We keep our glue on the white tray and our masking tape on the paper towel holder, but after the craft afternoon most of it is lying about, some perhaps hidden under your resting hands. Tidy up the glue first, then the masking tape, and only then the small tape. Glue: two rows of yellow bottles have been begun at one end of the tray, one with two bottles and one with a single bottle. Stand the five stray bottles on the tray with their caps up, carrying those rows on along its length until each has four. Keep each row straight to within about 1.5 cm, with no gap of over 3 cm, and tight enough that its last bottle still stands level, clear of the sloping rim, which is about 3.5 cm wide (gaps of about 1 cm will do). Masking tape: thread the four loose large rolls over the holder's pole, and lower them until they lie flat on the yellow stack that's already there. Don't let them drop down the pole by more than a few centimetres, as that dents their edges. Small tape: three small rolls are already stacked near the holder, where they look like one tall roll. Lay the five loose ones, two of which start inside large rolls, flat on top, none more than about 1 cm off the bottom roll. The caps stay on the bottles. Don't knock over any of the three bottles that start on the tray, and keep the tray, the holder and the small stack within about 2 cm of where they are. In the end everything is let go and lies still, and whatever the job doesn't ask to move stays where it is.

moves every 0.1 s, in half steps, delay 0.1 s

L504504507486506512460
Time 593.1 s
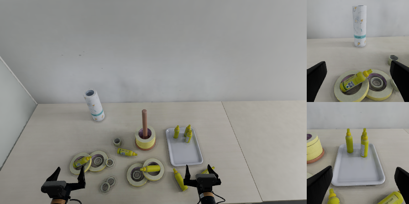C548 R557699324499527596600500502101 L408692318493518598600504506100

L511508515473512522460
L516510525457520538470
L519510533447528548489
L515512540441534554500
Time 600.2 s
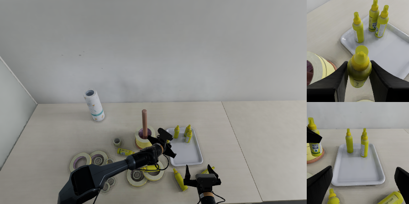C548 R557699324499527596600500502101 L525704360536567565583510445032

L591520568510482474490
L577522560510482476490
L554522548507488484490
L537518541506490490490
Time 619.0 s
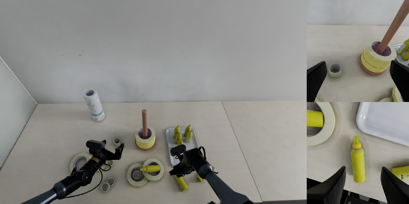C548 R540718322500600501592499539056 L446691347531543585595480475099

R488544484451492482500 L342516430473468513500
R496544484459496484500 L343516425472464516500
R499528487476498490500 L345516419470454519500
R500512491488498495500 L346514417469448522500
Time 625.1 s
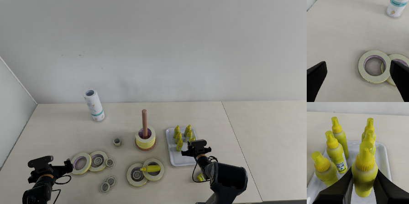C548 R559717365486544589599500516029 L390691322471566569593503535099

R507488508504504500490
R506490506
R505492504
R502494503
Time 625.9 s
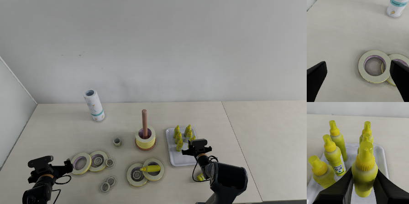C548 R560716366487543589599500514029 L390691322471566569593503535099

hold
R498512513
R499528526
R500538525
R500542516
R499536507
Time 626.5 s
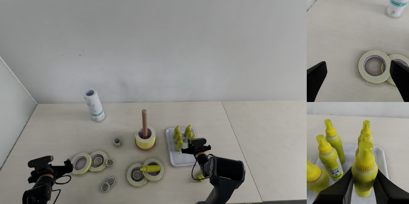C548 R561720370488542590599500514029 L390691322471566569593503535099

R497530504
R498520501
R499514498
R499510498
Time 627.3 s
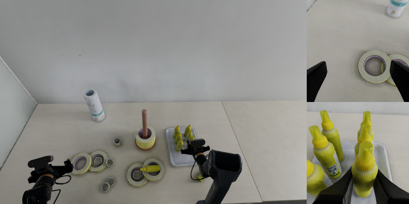C548 R560723371488542590599500514029 L390691322471566569593503535099

R499506498500500500527
R500502500500500500522
hold
R499506498
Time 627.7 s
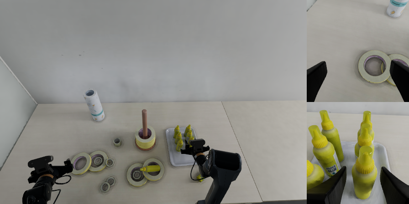C548 R560723371487541590599500514054 L390691322471566569593503535099

R501506497
R501504497
R501504497
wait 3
R502488476
R506474453
R510456428497504502500
R513448413493508504500
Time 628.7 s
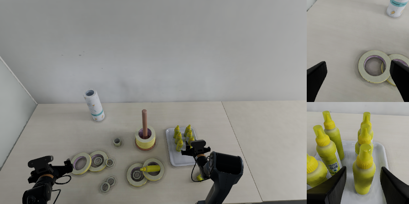C548 R561720366488542590599499514054 L390691322471566569593503535099

R520466418477524508500
R527490425464538513500
R536510437452550520500
R539520442446556523500
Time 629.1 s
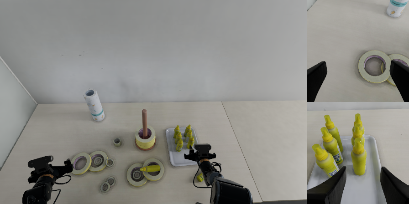C548 R565715354500555583600504497054 L390691322471566569593503535099

R541514447444560527500
R540510448442560528500
R536506446441558533500
R532504443438556537500
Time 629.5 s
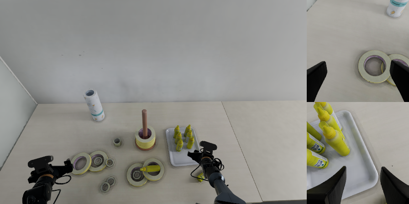C548 R572718346515580559592511462054 L390691322471566569593503535099

R531502441437552540500
R530504440435550543500
R528508436436546545500
R524510436437544547500
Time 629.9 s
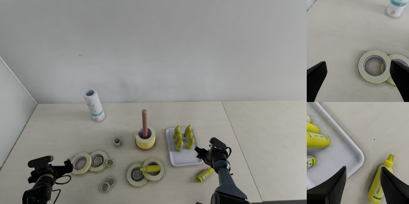C548 R578718337507597524573511433054 L390691322471566569593503535099

R518516442442536544500
R513522449448530543500
R506532462459520534500
R501542472468514529500
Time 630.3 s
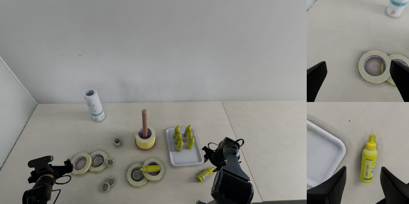C548 R581722329487599495558504419054 L390691322471566569593503535099

R497530483480506518500
R497514490490504510500
R500500496
R501498497
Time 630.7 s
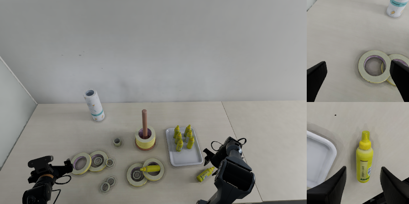C548 R581726327479597488556501417054 L390691322471566569593503535099

R500498496
R500498496
hold
hold
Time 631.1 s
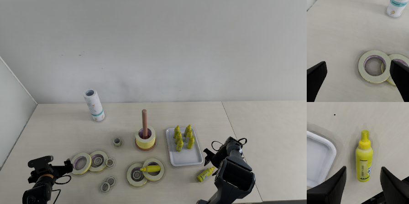C548 R581726327479597487555501417054 L390691322471566569593503535099

hold
hold
hold
R496524497495500507500
R490546494490498515500
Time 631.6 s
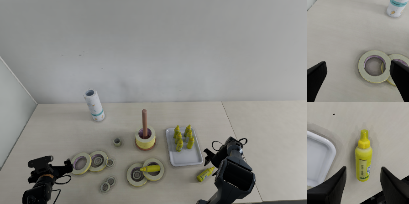C548 R581726327477596487555501416054 L390691322471566569593503535099

R487558493487498518500
R490560494489500518500
R494550497493500513500
R496538500496500509500
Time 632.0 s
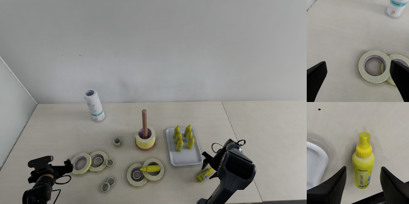C548 R578736325467592478555500417054 L390691322471566569593503535099

R499522503
R500512504
R503506505
R503504505
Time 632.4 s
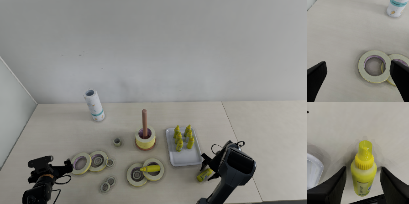C548 R577738324464590477555501417054 L390691322471566569593503535099

R502504503503500498460
R502504503503500498460
R502502503502500499460
R503502501502502499470
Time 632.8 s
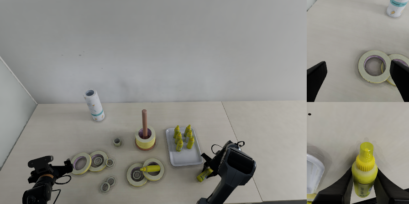C548 R578738325465591478556501417030 L390691322471566569593503535099

R500502500502502499471
R501502502500500500471
R500480500503500496490
R499456498505500493490
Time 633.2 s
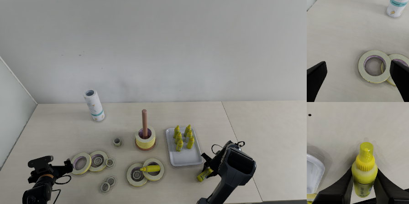C548 R578738325465591478555502417030 L390691322471566569593503535099

R497432506520498482490
R489418509531494474490
R478432517547486469490
R473450533560482464490
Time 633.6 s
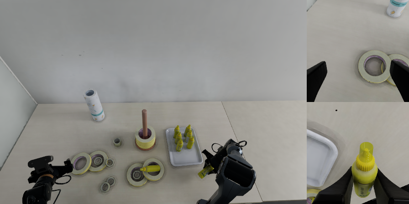C548 R577727328477597495557509419030 L390691322471566569593503535099

R472466543566478466490
R472472552570478465490
R472476552567478467490
R473476550563478469490
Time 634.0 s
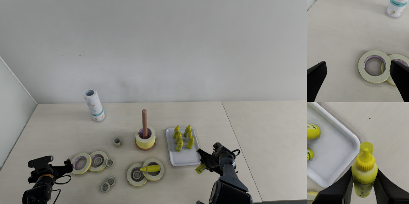C548 R573722335495595529570525433030 L390691322471566569593503535099

R472474548560478469490
R472472548559478467490
R473470545558480465490
R473466545557482463490
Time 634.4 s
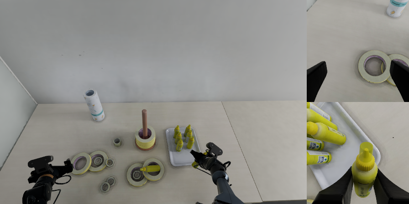C548 R568719342505581558582530451030 L390691322471566569593503535099

R473462545555484460490
R471456546556484457490
R473454542552488453490
R474458540547490453490
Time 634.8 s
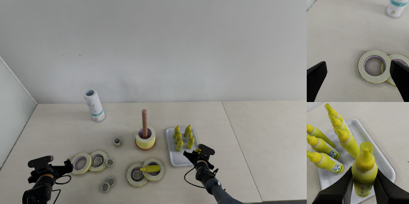C548 R562714350514558580592522468030 L390691322471566569593503535099

R483476535535496455490
R490490531526500460490
R501510522511502471490
R509524516503502480490
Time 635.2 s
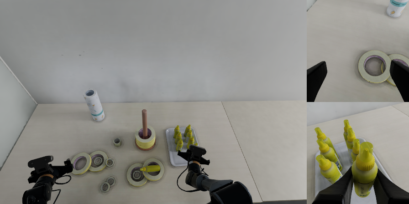C548 R561713355524542587596505472030 L390691322471566569593503535099

R508518510500502491490
R499506507
R497496506
R497494506
